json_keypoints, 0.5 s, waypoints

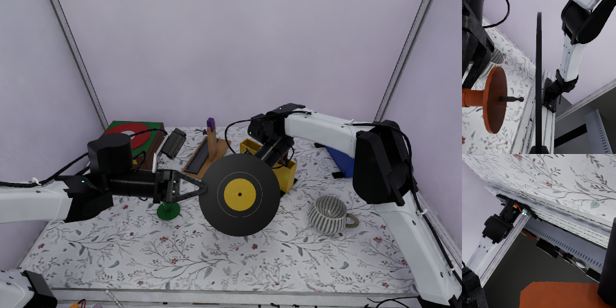R 269 6 160, -58 69 -43, -43 -71 -56, 20. L 198 74 244, 2 -99 -14, -71 -12 69, 3. Camera -166 -6 654, 76 3 -65, 3 -100 -2
{"right": {"points": [339.1, -76.7, 211.0, 277.8, 20.4, 170.8, 260.8, -7.8, 148.4]}, "left": {"points": [195.8, 192.9, 261.4, 190.1, 72.9, 252.2, 206.5, 75.5, 236.2]}}

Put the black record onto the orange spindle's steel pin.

{"right": {"points": [339.1, -76.7, 210.8, 273.5, 13.4, 165.1, 265.0, -0.8, 153.9]}, "left": {"points": [205.5, 195.9, 252.8, 199.8, 76.1, 242.8, 214.3, 78.2, 229.2]}}
